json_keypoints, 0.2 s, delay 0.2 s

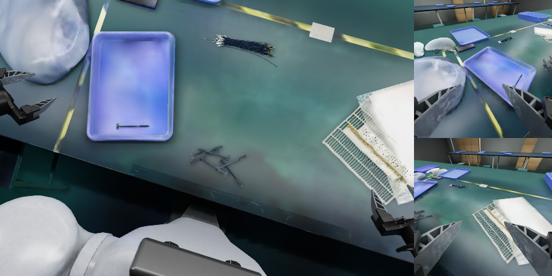R 250 -395 175, 75 33 -58, 40 -92 0, 82. L 250 472 158, 66 -38 -65, -50 -87 -1, 83. Camera 146 15 855, 15 4 -99, 29 -96 0
{"right": {"points": [159.8, -433.9, 244.6, 229.4, -347.9, 175.5, 269.9, -441.6, 175.0]}, "left": {"points": [170.1, 517.8, 235.1, 223.9, 428.0, 157.2, 275.3, 516.8, 157.9]}}

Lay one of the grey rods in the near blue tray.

{"left": {"points": [176.5, 382.1, 238.6, 204.4, 308.8, 135.4, 254.3, 392.9, 135.6]}}
